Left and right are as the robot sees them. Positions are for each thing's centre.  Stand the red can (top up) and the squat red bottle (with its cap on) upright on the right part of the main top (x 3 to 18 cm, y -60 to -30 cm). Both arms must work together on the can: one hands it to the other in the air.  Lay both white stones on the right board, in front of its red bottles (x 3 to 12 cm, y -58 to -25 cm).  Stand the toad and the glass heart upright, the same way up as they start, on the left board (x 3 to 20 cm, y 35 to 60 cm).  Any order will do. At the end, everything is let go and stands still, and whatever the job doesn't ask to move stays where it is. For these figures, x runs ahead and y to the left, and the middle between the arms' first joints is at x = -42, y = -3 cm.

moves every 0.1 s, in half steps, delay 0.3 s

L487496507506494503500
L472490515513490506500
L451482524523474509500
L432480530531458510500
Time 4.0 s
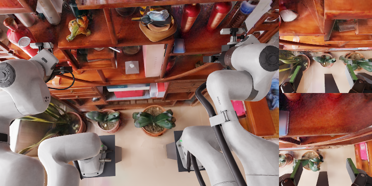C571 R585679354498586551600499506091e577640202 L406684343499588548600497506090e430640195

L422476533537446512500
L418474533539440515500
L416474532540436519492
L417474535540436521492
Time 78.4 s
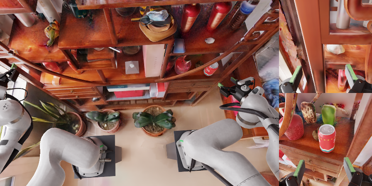C571 R625746354465547581592500540083e622662205 L328692359487524596599500514090e376661197

L488500503
L490500503
L491500505
L495500505
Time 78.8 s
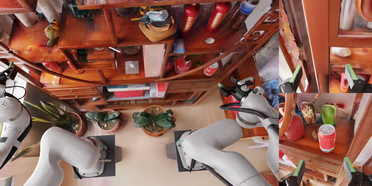C571 R625746354465547581592500540083e622662205 L326692359486523596599500514090e374662199

L499498506
L501498506
hold
hold
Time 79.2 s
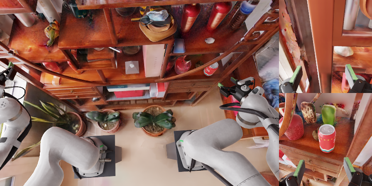C571 R625746354465547581592500540083e622662205 L325692359486522596599500515090e373663199

hold
hold
hold
L495502509
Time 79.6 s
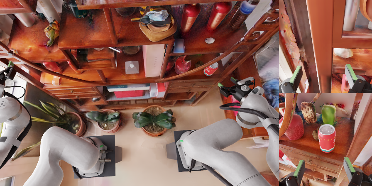C571 R625746354465547581592500540083e622662205 L325692360486522597599500514090e372663200

L492504521
L490504531
L491502539
L491500539
L492500537
L490500535
L490502533
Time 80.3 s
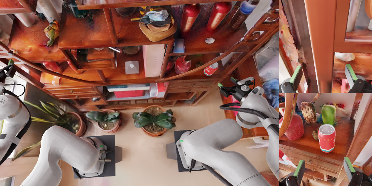C571 R625746354465547581592499540083e622662205 L324692365488521597599499513090e368664203

L488502531
L488502531496496502500
L490502521496496502500
L490502513496494502500
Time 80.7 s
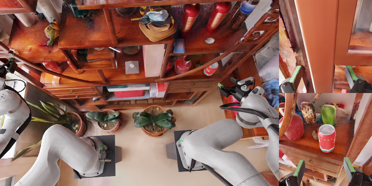C571 R625746354465547581592499540083e622662205 L324692370488521597599499512090e364664207

L493504487496494502500
L498504466496494500500
L500504446496496500500
L508504428
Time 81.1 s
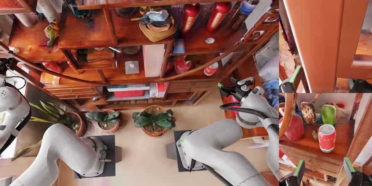C571 R625746354465547581592499540083e622662205 L324691373488520597599500512090e363664209

L518502414
L525500404
L546488399492498501500
L564474397484494498500
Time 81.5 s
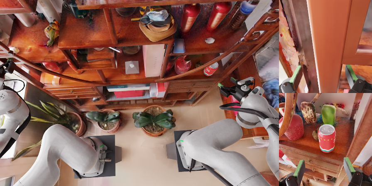C571 R625746354465547581592499540083e622662205 L322692366486521597599499514090e368664204

L602452415470486495500
L631448433453480489500
L655458468438466483500
L666478495426454475500e869294631
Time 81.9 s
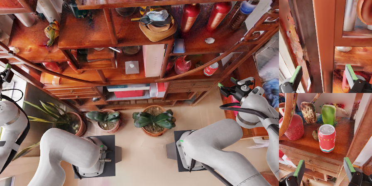C571 R625746354465547581592499540083e622662205 L327685352484521596599501516090e386657195

L672500508429436470500e900356661
L686508514435418466500e919440671
L694522508447404468500e920524660
L703534499457390469500e912604647
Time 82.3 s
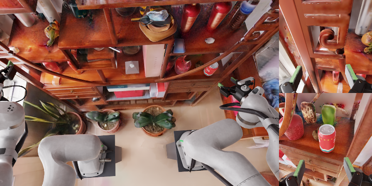C571 R625746354465547581592499540083e622662205 L346669348477537590597503524090e419640196

L682548491465392474500e865636631
L659558480472394479500e817658615
L610566472478406485500e748644597
L562568469483424490500e682620580
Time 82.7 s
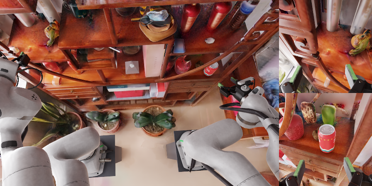C571 R625746354465547581592499540083e622662205 L366662352464552578591500542090e453637207

L516556468491444495500e614582558
L487536470497468494500
L482528482501482490500
L485530488501488490500
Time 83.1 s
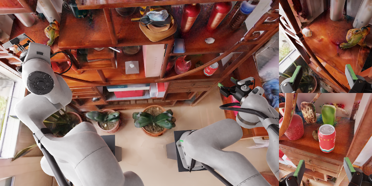C571 R625746354465547581592499540083e622662205 L382667351443559557572503569090e479650215

L485530492499490490500
L485530492499490490500
L485526492499492492500
L488518497498494496500
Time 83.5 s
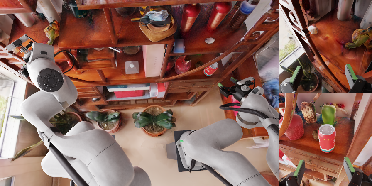C571 R625746354465547581592499540083e622662205 L382667349441559555569502572090e483654217

L494512501
L500506504
L502502504
L504498504
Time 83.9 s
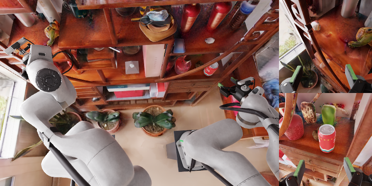C571 R625746354465547581592499540083e622662205 L380670348441561553567500575090e484654218

L502496502
L502496502
L502494502
L502494502
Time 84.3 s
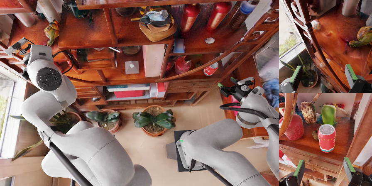C571 R625746354465547581592499540083e622662205 L380671348441562552566500575090e484653219

L502496502
L500496502
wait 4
L491504511500492500500
L482506520500482498500
L466510536500468498500
L454514549498460498500
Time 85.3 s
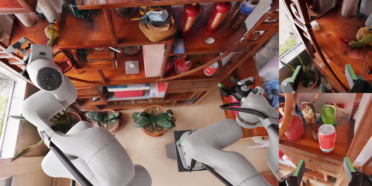C571 R625746354465547581592499540083e622662205 L380671348441561552566500575090e485653221

L456512547498464498500
L465510542498470498500
L479504526498482498500
L494502513500490496500
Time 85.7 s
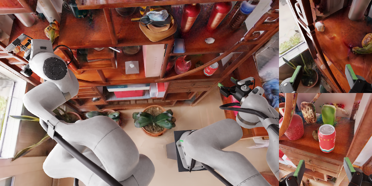C571 R625746354465547581592499540083e622662205 L376673353433561542553500585090e488651231

hold
L504500498
L504500496
L504502496
